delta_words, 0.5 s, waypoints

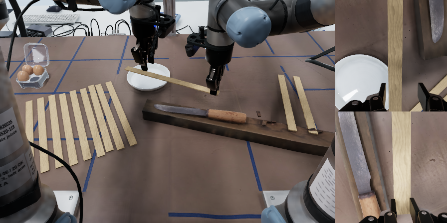R 138 488 575, 3 100 -1, 43 0 90, 23. L -82 449 671, -1 100 0, -43 -1 -90, 46. Camera 601, -2 71 70, 100 3 0

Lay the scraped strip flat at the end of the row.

R near 1 tipaway 0 close 23 L right 16 down 45 away 2 tipaway 0 open 1
